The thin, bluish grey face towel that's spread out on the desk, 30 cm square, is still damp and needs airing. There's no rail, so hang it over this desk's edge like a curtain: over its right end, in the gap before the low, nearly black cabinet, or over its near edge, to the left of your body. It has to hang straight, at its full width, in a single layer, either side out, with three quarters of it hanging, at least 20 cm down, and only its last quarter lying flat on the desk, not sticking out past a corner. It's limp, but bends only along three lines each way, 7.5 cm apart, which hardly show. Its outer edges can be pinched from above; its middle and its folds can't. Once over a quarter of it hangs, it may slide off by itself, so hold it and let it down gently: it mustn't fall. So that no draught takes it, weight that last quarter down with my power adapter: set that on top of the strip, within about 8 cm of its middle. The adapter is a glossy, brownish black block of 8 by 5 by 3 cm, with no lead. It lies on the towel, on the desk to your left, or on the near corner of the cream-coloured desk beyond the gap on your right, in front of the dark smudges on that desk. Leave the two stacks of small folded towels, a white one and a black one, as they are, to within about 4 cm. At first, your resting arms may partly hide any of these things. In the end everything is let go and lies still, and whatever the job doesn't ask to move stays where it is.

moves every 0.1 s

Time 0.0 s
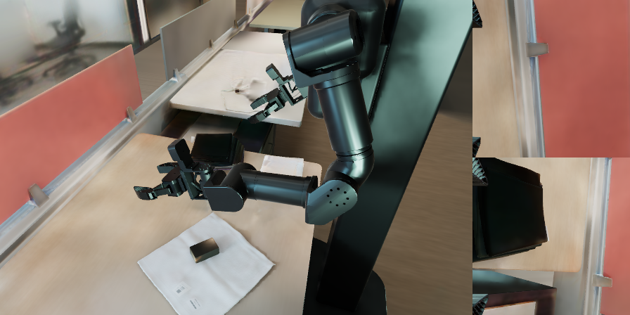C536 R511658541419558511512498599106e641587522 L428661444413529539541502591105e562617390

L506504496500497497490
L512509492500494493490
L520514488501490489492e512494490
L524517485501488487500e512493488
L528519487500489486500
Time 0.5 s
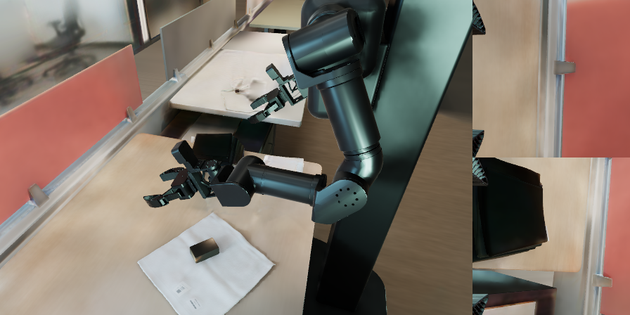C536 R511658541419558511512498599106e641587522 L436667438414544525526496596095e566615388

L528518487501488486500
L527517485501487486500e511496498
L526518483501487486500e506496494
L526518485501489486500
L527518485501488486500
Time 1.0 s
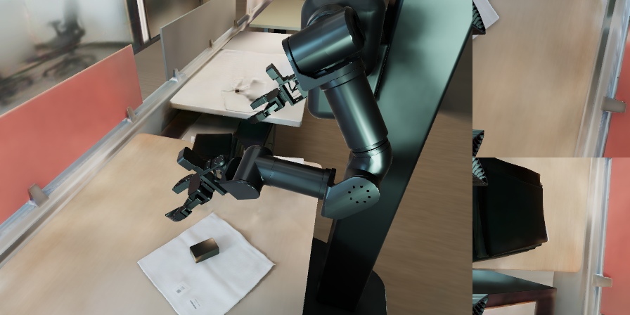C536 R511658541419558511512498599106e641587522 L450677430424565507501491600095e572613391

L526517483501487486500e505500504
L526518483501487486500e501500500
L525518482500488486500
L525518484500487486500
L524517484501486486500e498502507
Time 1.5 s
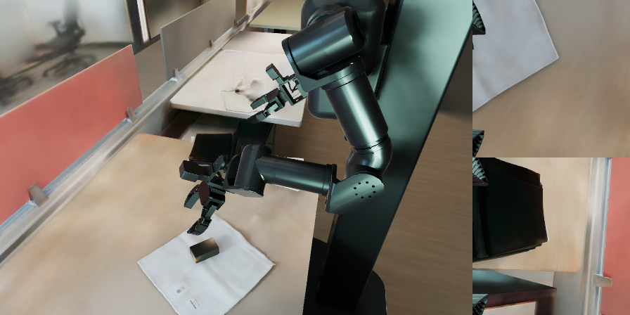C536 R511658541419558511512498599106e641587522 L464687422444583492475492597095e574614395

L522516485501488487500e496502499
L513511488499493492500
L511509492500494494500
L513510492501493493500e496500493
L513510491500494493500e494499486
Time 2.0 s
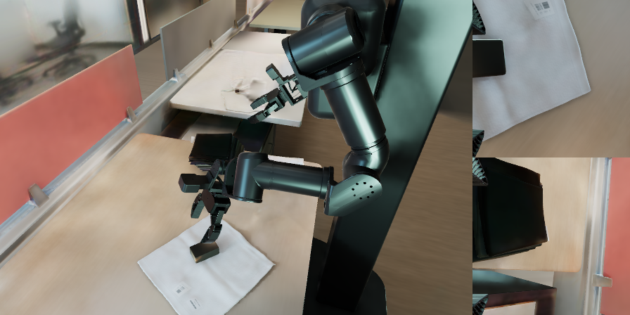C536 R511658541419558511512498599106e641587522 L472693416459590486460496592095e572615395

L509507492500496495500
L507505497500497496500
L506505496500497497500
L506505497501497497500e493497483
L506505496500497497500e491496477
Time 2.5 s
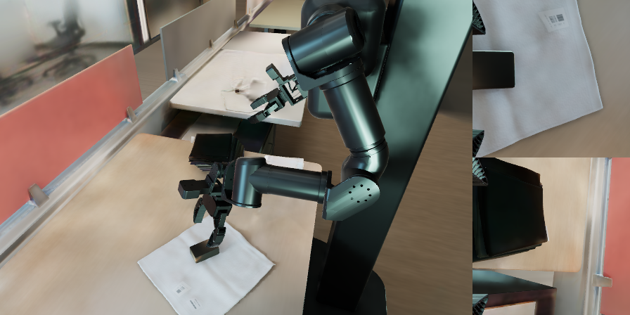C536 R511658541419558511512498599106e641587522 L475695414466593484454498589095e570614391

L507505495499498497500
L508505499500498496500
L505504498500498497500e493498487
L501502499e493497486
hold
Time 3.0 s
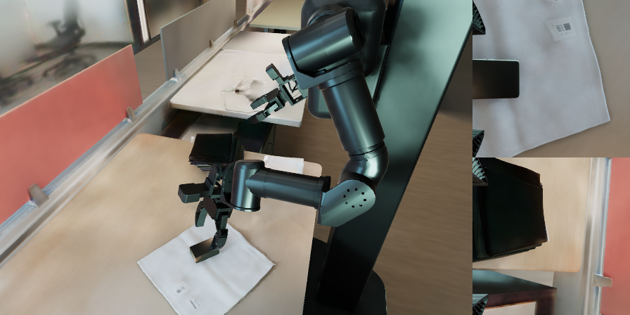C536 R511658541419558511512498599106e641587522 L477696413470594483452501588095e567613385

hold
hold
hold
L500503499500500500488
L500506499500500500488
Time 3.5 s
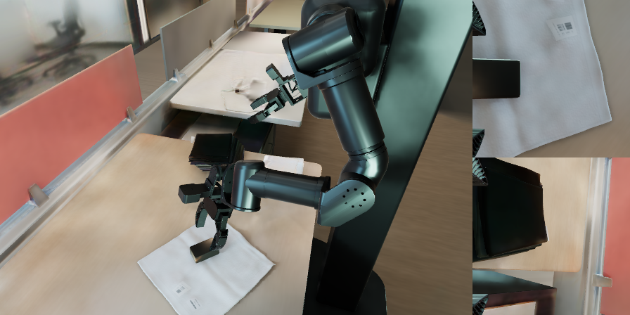C536 R511658541419558511512498599106e641587522 L477697413470594483452501588091e567613385

L500506499500500500490
L500506500500500500495e493497488
L499507499e491497486
L500507499
L500507500
